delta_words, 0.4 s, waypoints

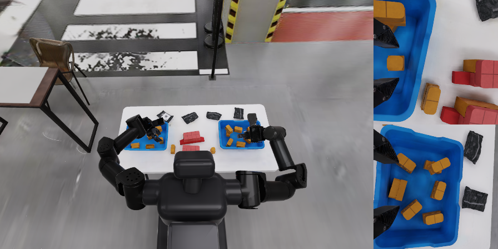R 367 1249 658, -4 91 42, 100 1 8, 68. L -229 1349 708, 34 94 7, 19 0 -98, 48. Camera 1437, -2 86 52, 100 2 0

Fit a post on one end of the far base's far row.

R left 24 down 36 away 41 tipaway 8 ccw 15 tipleft 3 close 22 L right 9 down 27 away 1 tipaway 0 close 43
